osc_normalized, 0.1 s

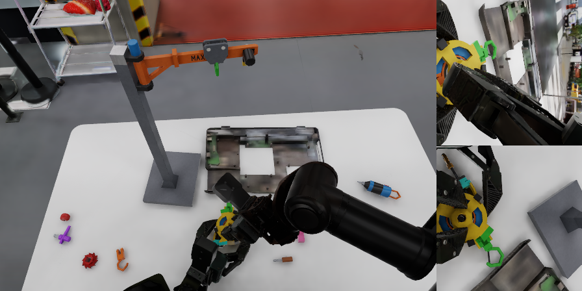R 428 7 51, 28 35 -89, 78 -63 0, 28. L 438 3 17, 81 -42 -40, -46 -89 1, 80. Camera 144 -2 845, 56 5 -82, 1 -100 -5

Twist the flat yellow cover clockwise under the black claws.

[0.000, 0.000, 0.000, 0.001, -0.002, -0.046, 1.00, 0.000, 0.000, 0.000, -0.001, -0.004, 0.002, 0.18]
